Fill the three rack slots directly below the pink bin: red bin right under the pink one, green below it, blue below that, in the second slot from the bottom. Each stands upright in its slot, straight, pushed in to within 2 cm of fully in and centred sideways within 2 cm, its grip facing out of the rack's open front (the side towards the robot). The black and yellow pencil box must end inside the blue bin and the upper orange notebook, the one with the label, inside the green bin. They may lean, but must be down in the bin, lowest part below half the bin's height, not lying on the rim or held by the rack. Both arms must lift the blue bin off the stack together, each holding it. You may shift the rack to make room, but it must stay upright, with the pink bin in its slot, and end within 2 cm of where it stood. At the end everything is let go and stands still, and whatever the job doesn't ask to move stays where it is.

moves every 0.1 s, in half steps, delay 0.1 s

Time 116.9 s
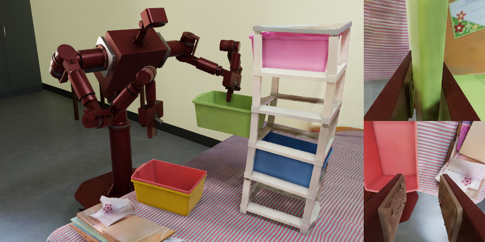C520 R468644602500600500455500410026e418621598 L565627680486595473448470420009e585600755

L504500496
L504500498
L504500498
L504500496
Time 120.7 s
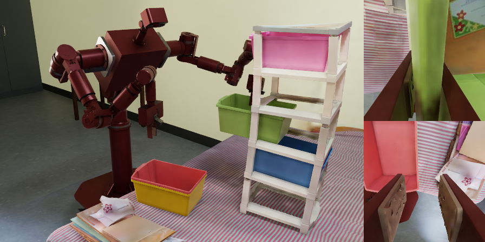C520 R468644602500600500455500410026e418621598 L593627663483595475450470419009e585591741

L523500486
L515500489
L505500494500498500522
L501500499500500500522
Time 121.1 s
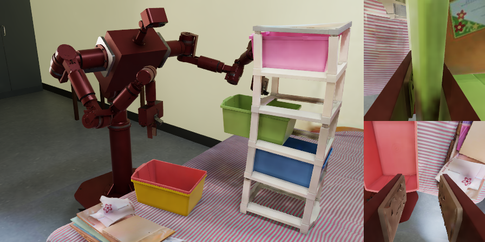C520 R468644602500600500455500410026e418621598 L597627660484595475450470419015e585589738

L500500500500500500508
hold
hold
hold
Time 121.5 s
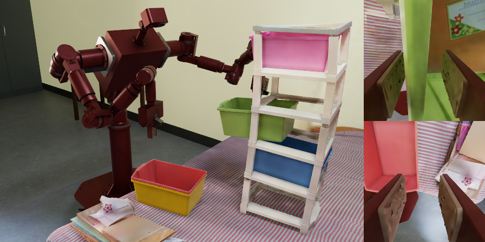C520 R468644602500600500455500410026e418621598 L597626660484595474450470419030e585588738

hold
hold
L497456519500500500515
L495412539500500500515
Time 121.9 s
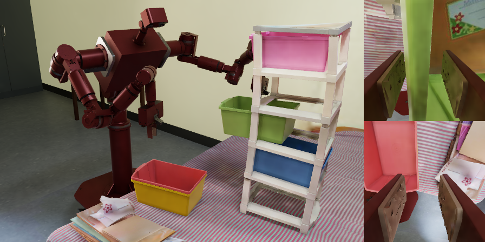C520 R468644602500600500455500410026e418621598 L596625661484595474450470419035e586588738

L477408538499500499529
L454418536499500499525
L469456520500502500506
L495490503
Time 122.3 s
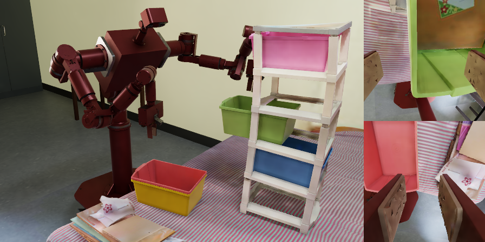C520 R468644602500600500455500410026e418621598 L590608668484595474450469419070e588582741

hold
hold
hold
L491502495501502496500e497502492
L465510482506510487500e488510468
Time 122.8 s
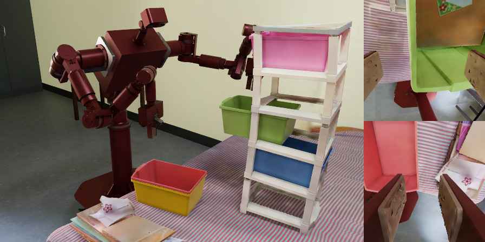C520 R468644602500600500455500410026e418621598 L590607668484595474450469419070e587582740

L430518467510518477500e474520439
L403520453507524468500e460530419
L375514444499530462500e442538403
L357500444491530459500e426542396
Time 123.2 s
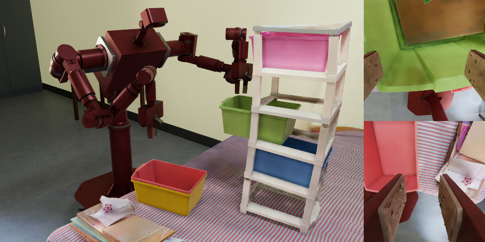C520 R468644602500600500455500410026e418621598 L573610660500598479434485426070e581587727

L344486449481528464500e412542397
L343474459472526472500e403542407
L357466474468520482500e407536424
L376462488467516492500e413528441
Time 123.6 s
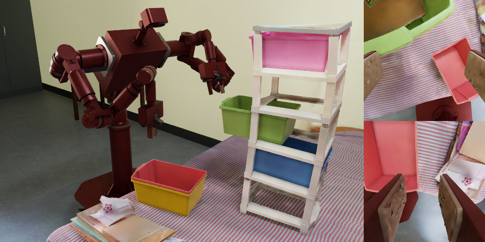C520 R468644602500600500455500410026e418621598 L542606651518591462419492442070e563595707

L402466495473512497500e428522457
L446480500484506499500e459510477
L479492500494502500500e484504491
hold
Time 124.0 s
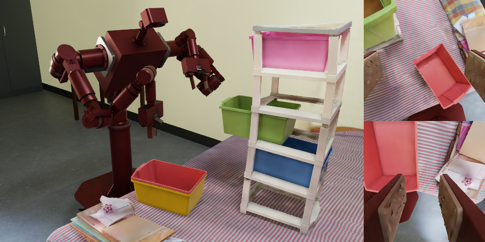C520 R468644602500600500455500410026e418621598 L525600649517583447415486450070e551599699

hold
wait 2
L503504500499498499500e502504504
L515514498497492497500e505512510
L532526497497484495500e505524518
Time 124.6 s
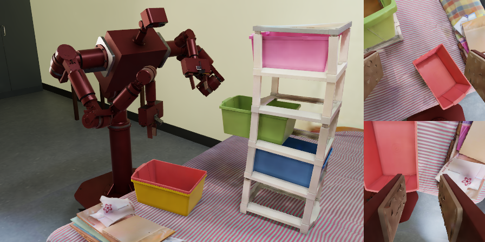C520 R468644602500600500455500410026e418621598 L525601649519582446416486448070e550600699

L545538498497476492500e506534524
L554546500495472488500e507540531
L560552505494470486500e508546539
L560554511493470483500e507550544
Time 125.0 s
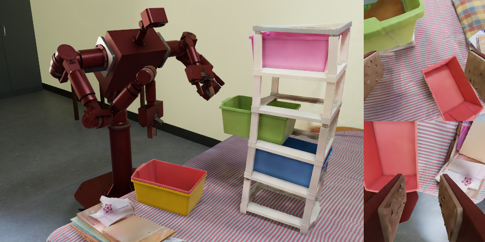C520 R468644602500600500455500410026e418621598 L535609649534578448425490434070e552607705

L559558518493472481500e504552549
L551552524492476479500e503550551
L545550527493480478500e501548552
L536544529493484478500e498544550
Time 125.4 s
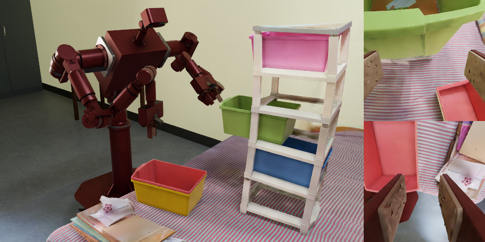C520 R468644602500600500455500410026e418621598 L547620653555569453439496421070e553617715

L526536528493488481500e497538545
L515528525495492485500e496530537
L511522521497494489500e497522530
L505512512498496493500e498512517
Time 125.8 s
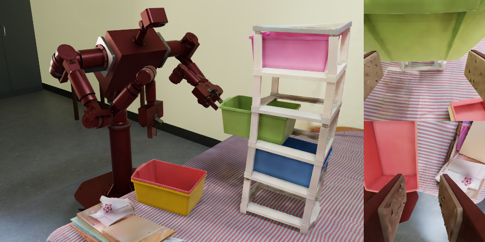C520 R468644602500600500455500410026e418621598 L552627658568558455445500417070e552624723

L502504504e499504507
hold
hold
hold
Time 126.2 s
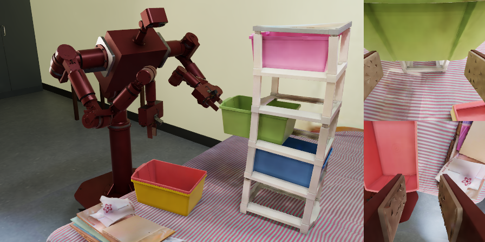C520 R468644602500600500455500410026e418621598 L553628659569557455446500416070e552626725

hold
L510500495
L521500489
L525500485
L525498485
L523498486e498508511
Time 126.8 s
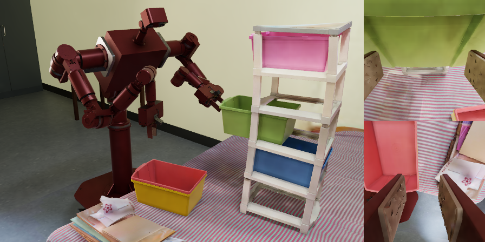C520 R468644602500600500455500410026e418621598 L557628657569557455446500416070e554625726

L525498487e495512512
L522500487500500503500
L521498486
L520496483502500504500
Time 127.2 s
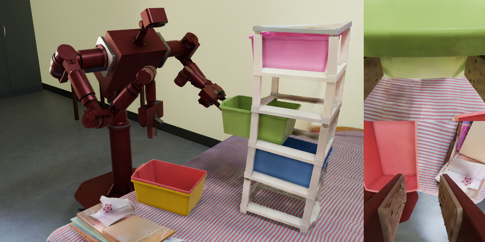C520 R468644602500600500455500410026e418621598 L561628654569557455446500416070e554625728

L520494483
L520494483503498503500
L522494485e494498489
L522496485e494502495
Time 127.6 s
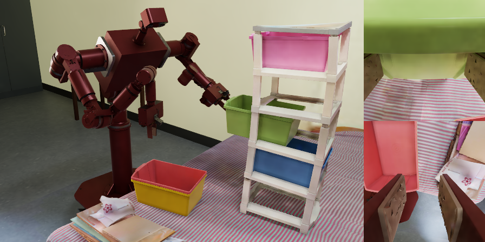C520 R468644602500600500455500410026e418621598 L566627651568559457446501416070e556623727

L522500485
L523500483
L523500483
L523500486
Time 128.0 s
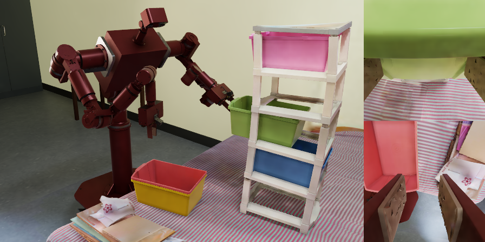C520 R468644602500600500455500410026e418621598 L571627647568560457446500416070e557623726

L523500486
L525500485
L525500485
L515500489
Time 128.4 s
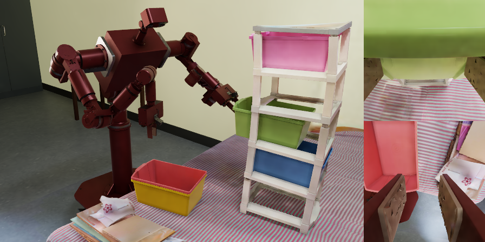C520 R468644602500600500455500410026e418621598 L576627644568560457446500416070e558621727

L515500489
L521500486
L525500485
L525500485
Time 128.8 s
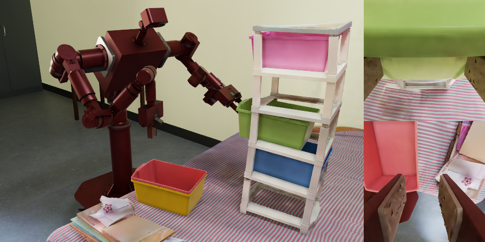C520 R468644602500600500455500410026e418621598 L580627641568560457446500416070e560620726

L525500485
L523500486
L522500485
L522500485
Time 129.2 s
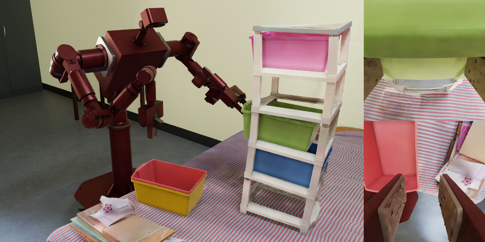C520 R468644602500600500455500410026e418621598 L585627638568560457446500416070e561618726

L516500491
L516500491
L522500485
L523500483
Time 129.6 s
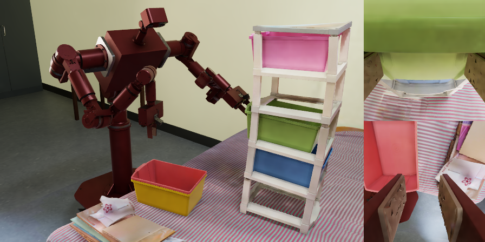C520 R468644602500600500455500410026e418621598 L589627635568560457446500416070e563617726

L523500486
L525500485
L525500485
L522500485
